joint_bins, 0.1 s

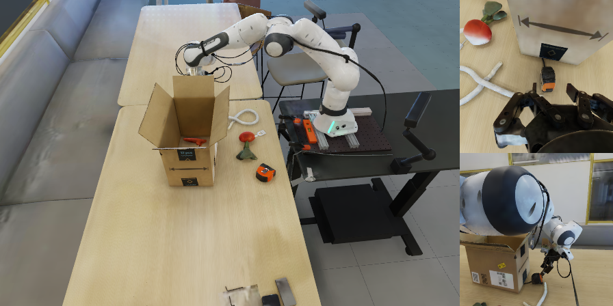R joints -17 55 -7 -72 37 107 44, 675 -138 97, -5 55 -83, 99 12 2, 66. Camera 578 1097 1104, -4 -67 -74, -100 6 0

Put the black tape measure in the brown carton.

130 130 129 126 128 133 126 192
